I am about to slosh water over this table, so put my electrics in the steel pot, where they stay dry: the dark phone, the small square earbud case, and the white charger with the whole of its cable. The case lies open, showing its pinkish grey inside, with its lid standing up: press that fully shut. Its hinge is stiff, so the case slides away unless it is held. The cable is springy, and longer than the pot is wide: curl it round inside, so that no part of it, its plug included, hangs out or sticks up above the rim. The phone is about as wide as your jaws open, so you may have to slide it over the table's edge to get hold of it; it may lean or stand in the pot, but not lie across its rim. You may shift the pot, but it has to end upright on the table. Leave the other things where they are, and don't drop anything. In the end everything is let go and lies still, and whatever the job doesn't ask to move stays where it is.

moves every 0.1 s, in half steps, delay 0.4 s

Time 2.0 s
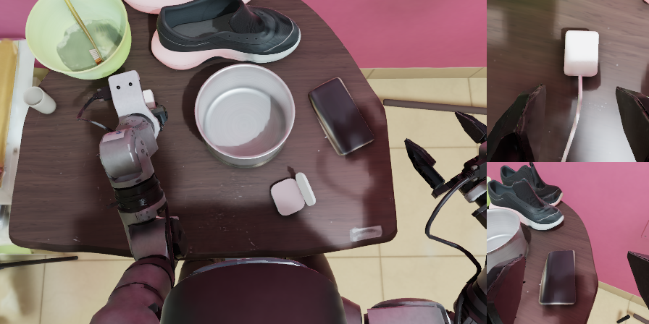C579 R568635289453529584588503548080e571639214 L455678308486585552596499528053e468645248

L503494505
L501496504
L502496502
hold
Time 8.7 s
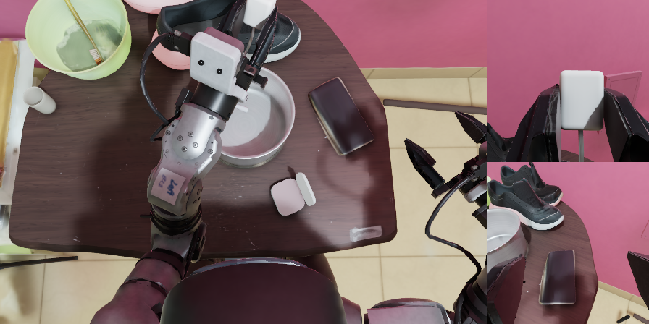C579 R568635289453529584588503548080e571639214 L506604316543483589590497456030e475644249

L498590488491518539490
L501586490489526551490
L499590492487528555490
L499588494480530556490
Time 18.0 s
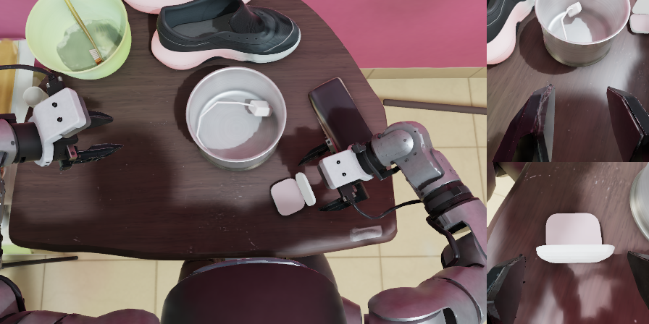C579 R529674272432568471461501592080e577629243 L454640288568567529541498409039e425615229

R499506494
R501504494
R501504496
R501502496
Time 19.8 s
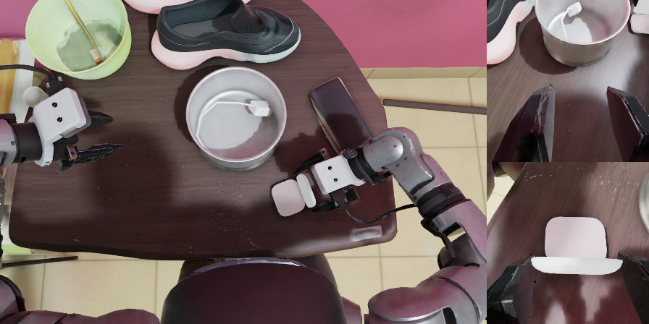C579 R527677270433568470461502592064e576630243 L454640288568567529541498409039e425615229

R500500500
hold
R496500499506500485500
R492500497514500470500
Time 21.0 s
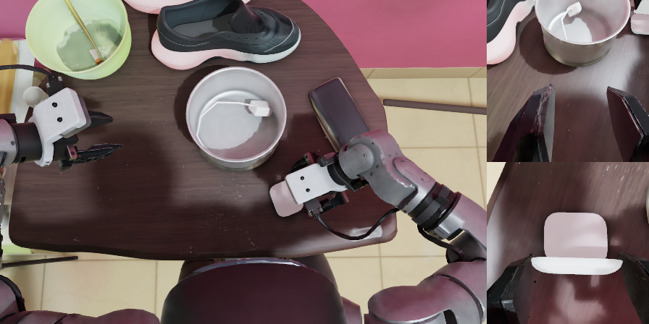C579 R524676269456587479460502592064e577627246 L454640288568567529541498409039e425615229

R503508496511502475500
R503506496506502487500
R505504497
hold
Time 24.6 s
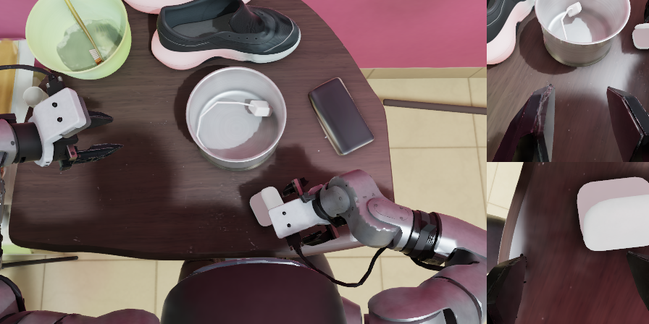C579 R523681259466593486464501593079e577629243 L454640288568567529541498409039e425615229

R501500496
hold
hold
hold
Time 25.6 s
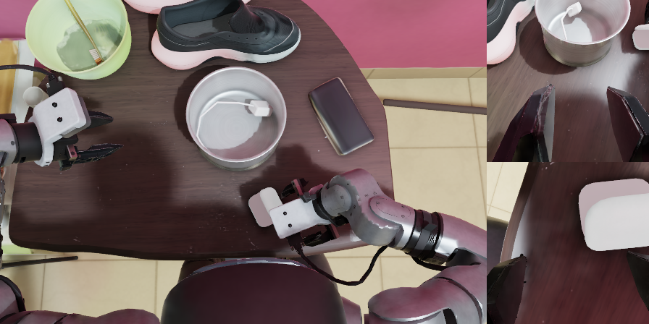C579 R522681259462591483463502593079e577629243 L454640288568567529541498409039e425615229

R476484517490494529500
R466496499493500519500
R459504486496500512500
R460508484495502509500
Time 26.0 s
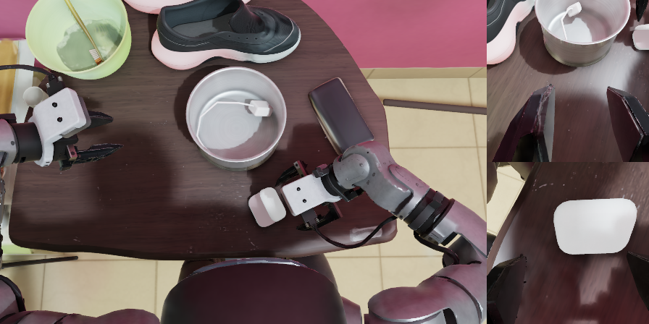C579 R520677264443577470456503590079e576629244 L454640288568567529541498409039e425615229

R475506491
R488502496
hold
hold
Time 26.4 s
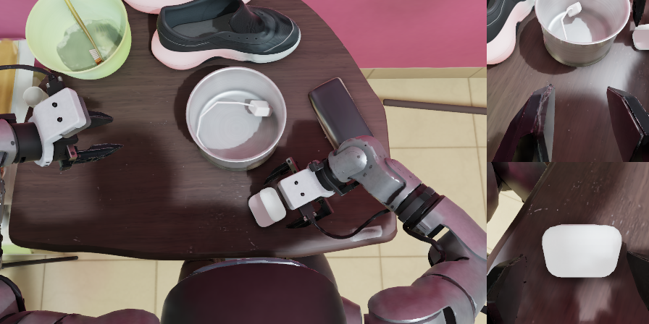C579 R514677264435568465454502589079e574632245 L454640288568567529541498409039e425615229

hold
hold
hold
hold
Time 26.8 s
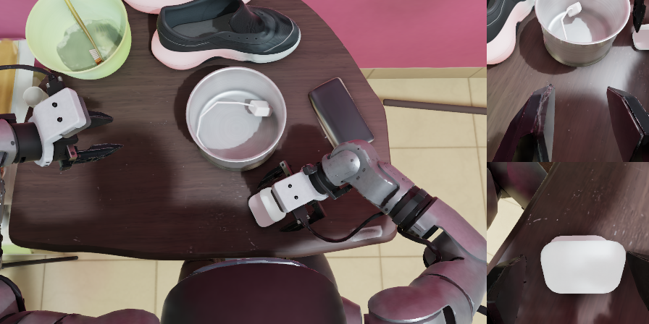C579 R512677263434566464454502589079e573633245 L454640288568567529541498409039e425615229

R500500502500500500492
R500500502500500500492
R500500502502500500484
R500500502502500500484
R502500502500500500484
R500500500500498500484
R500500500500500500492
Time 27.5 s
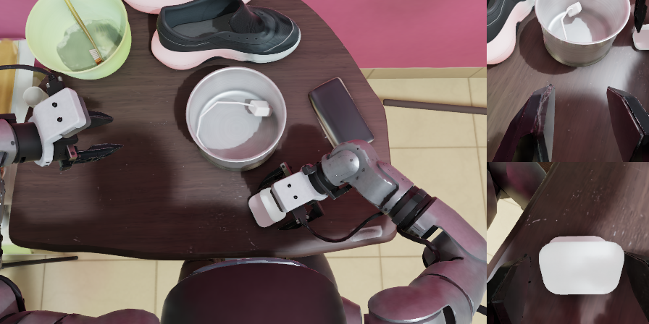C579 R512677263434566465454502589070e572633245 L454640288568567529541498409039e425615229

R500500500500500500492
R500500500500500500492
hold
hold
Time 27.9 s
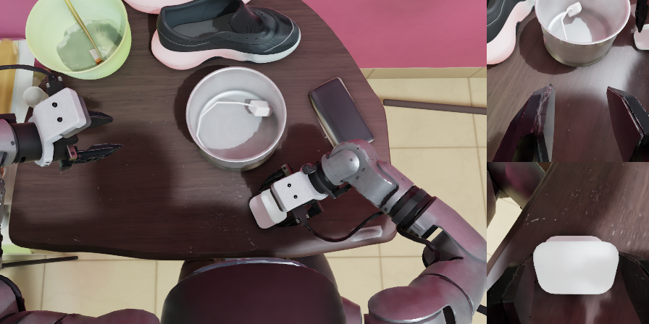C579 R512677263434566465454502589064e572633245 L454640288568567529541498409039e425615229

hold
R498504500508500485490
R494506497516500470490
R495512495520500458490
R497516495522502457490
R499518494522502457490
R501518496522502457490
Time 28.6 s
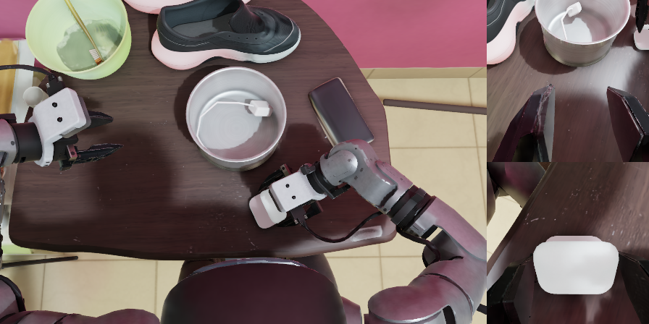C579 R511677263437570466454502589064e572633246 L454640288568567529541498409039e425615229

R503518496522502457490
R505520497522502455490
R506520497520504456490
R509520495520504458490
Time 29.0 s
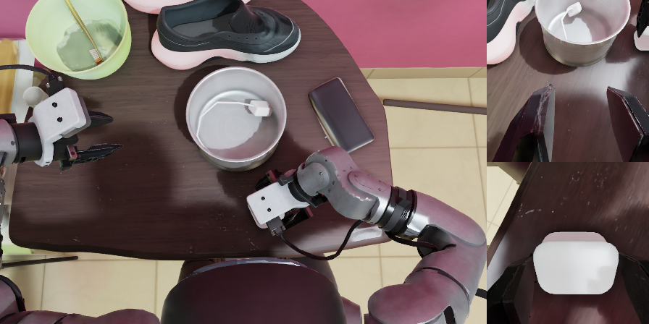C579 R509679262456587476454501589064e569632251 L454640288568567529541498409039e425615229

R510514497514504474490
R510510497506502487490
R508506499
hold
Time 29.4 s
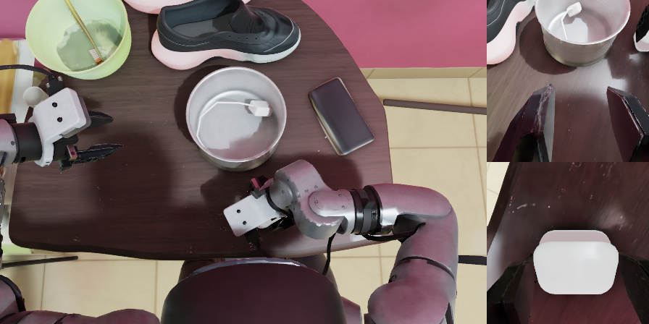C579 R508681262479597488453501588064e560633258 L454640288568567529541498409039e425615229

hold
hold
hold
hold
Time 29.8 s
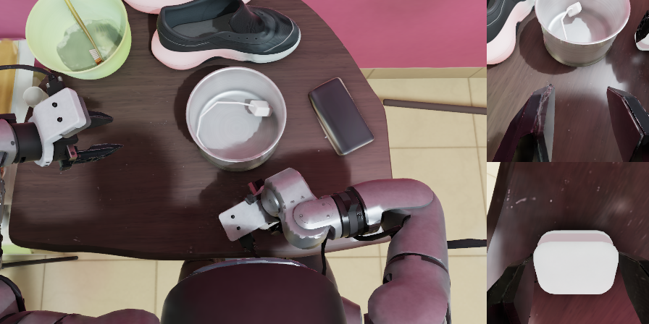C579 R509682262487599492454501589064e556633260 L454640288568567529541498409039e425615229

hold
R500500500500500498517
R500500500500500498517
R500500500500500500512
hold
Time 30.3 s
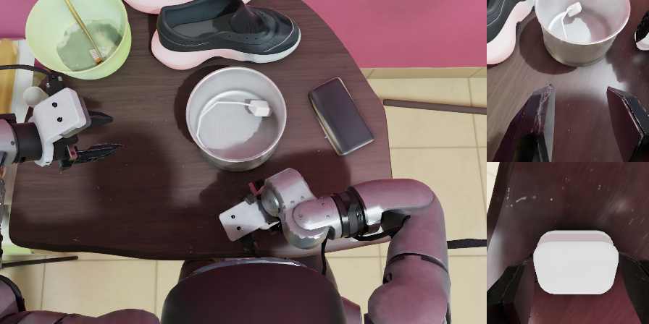C579 R510682262488599492454502589064e556633260 L454640288568567529541498409039e425615229

hold
hold
hold
R502476500497502506500
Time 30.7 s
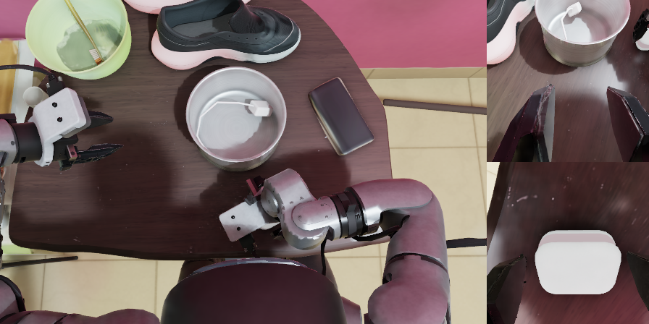C579 R510683261489599492454502589079e555633260 L454640288568567529541498409039e425615229

R504454499494504511500
R511454481494504513500
R513464463494502513500
R519482452495500509500
R518490454497500508500
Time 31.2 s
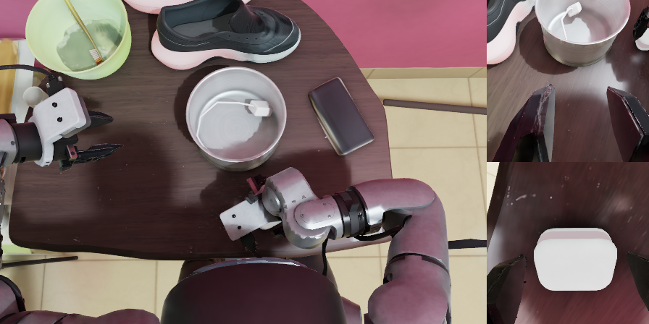C579 R510681262487599492455501589079e557632260 L454640288568567529541498409039e425615229

R512498469
R506500485
R499516494498500502500
R497530492495500505500
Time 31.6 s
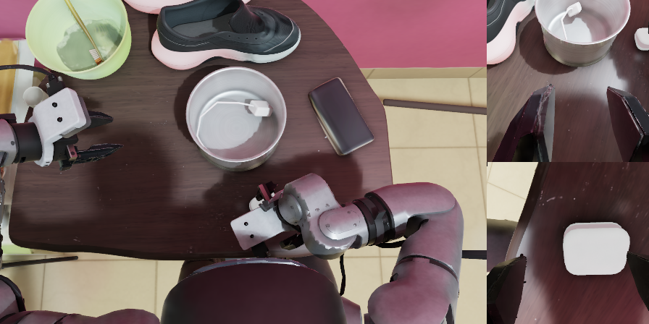C579 R513675256480597488456502590079e562631259 L454640288568567529541498409039e425615229

R497536495495500505500
R496532497
R498520500
R501512496
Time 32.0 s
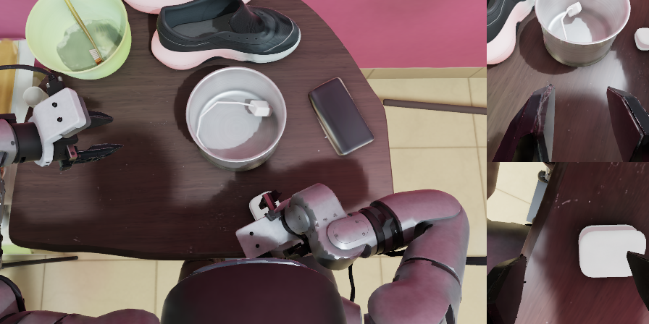C579 R514676253478597487456501590079e564632256 L454640288568567529541498409039e425615229

R501506494
R503506494
R503506492
R503504492
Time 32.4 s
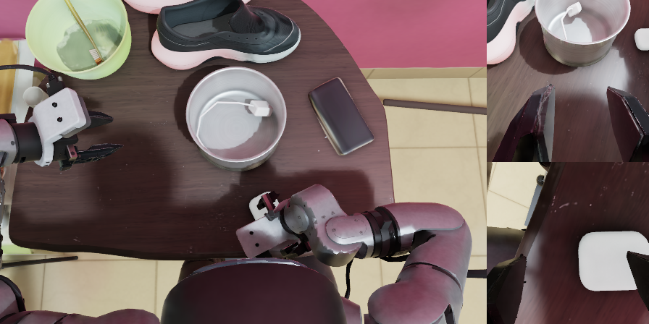C579 R513680254475596487456500590079e565634253 L454640288568567529541498409039e425615229

R503504494
R503504494
R503504494
R503504494
R503504494
R503504494
R503504494
R502490498
R500474502
R493474521498498500500
R485482538
R484498542502496502500
R485504536
R489514523
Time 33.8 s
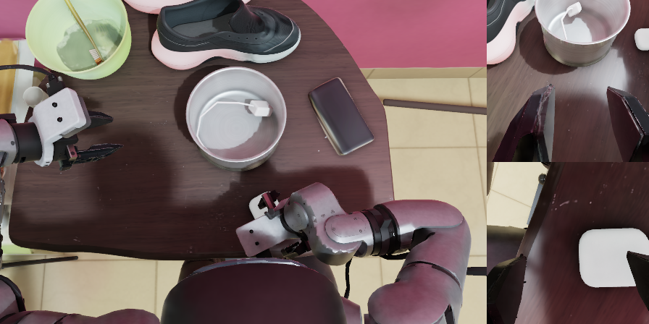C579 R513679254476596486457502590079e565633254 L454640288568567529541498409039e425615229

R492520515
R495524509
R500530502
R505524493
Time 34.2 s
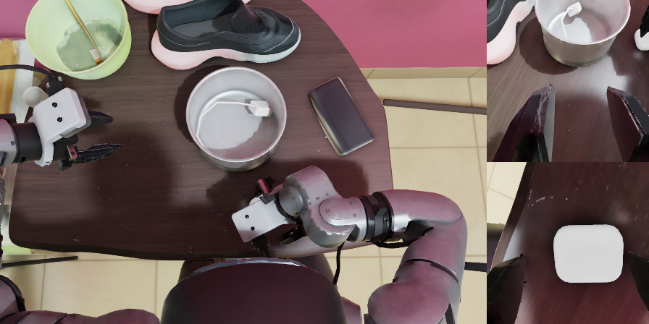C579 R512679260477596485455503589079e563633256 L454640288568567529541498409039e425615229

R508514489494498497500
R494496503
R495496503
R495496505
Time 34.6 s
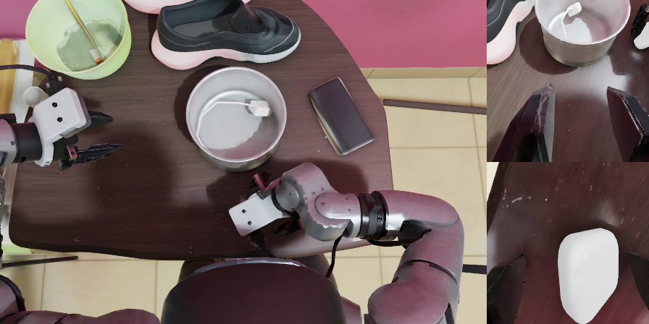C579 R510684262475596488455500589079e563634255 L454640288568567529541498409039e425615229

R495494503
R497494504
R497496504
R497496504
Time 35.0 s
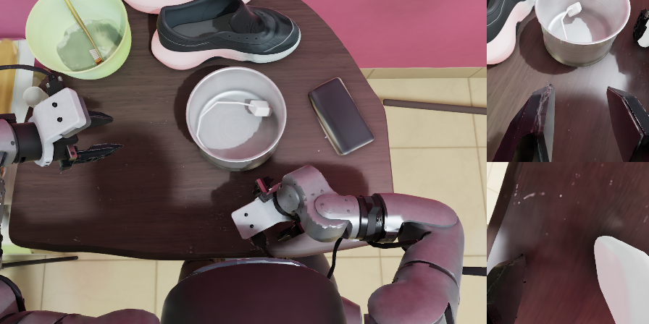C579 R511685260476596485455503589079e563634254 L454640288568567529541498409039e425615229

hold
hold
hold
hold
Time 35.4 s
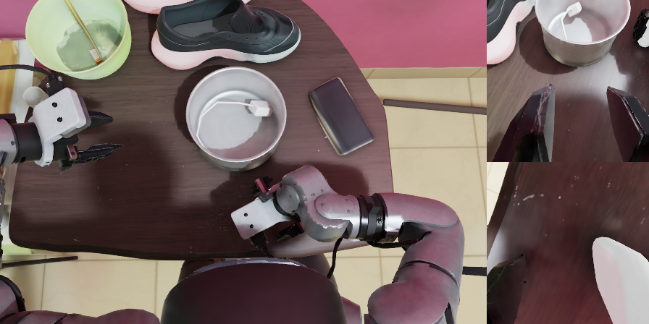C579 R511685260476596486454502589079e563634254 L454640288568567529541498409039e425615229

R498492512500490500492
R495486524500478500492
R496482528498472498492
R497486524498472498500
R500492514498482500500
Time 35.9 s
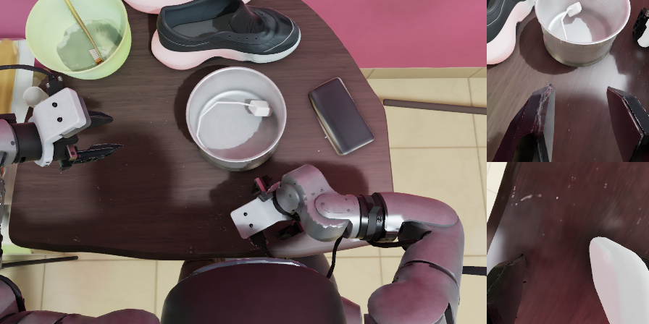C579 R510684261475596486454501589078e563634255 L454640288568567529541498409039e425615229

R501498506498492500500
hold
hold
hold
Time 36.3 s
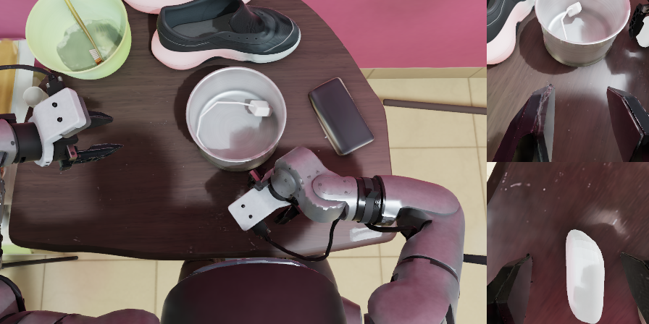C579 R509681266478596483439500579069e562630259 L454640288568567529541498409039e425615229

hold
R500500502500502500460
R500500500500500500460
R500500500500500500460
R500500500500500500465
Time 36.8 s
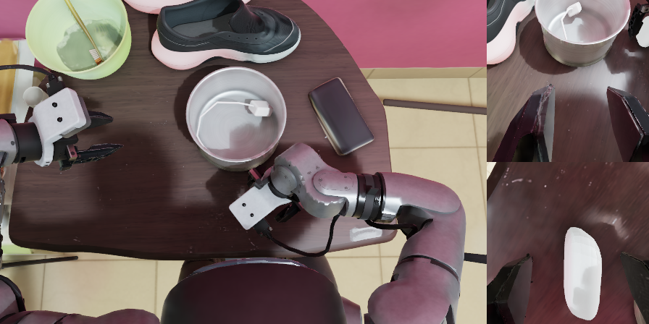C579 R510681266478596482439501579069e562630259 L454640288568567529541498409039e425615229

R500500500500500500477
R500500500500500500480
R500500500500500500480
R500500500500500500480
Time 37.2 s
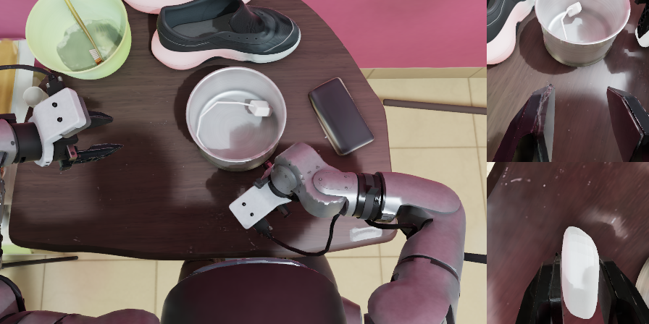C579 R510681266478596482439501579022e562630259 L454640288568567529541498409039e425615229

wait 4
R498468500499500504490
R496434499499500506490
R486390502502496527490
R477366507504496545490
R463362531514498548490
R451368552522502543490e505458521
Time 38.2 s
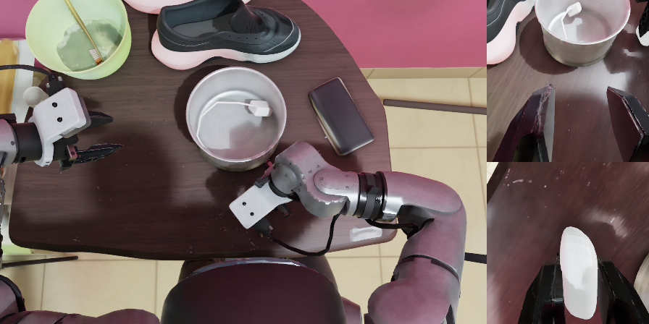C579 R509678266478596482439501579021e563629259 L454640288568567529541498409039e425615229

R447412592525514524490e474456541
R448454618521524509490
R454502631513532492490
R464524632511534479490
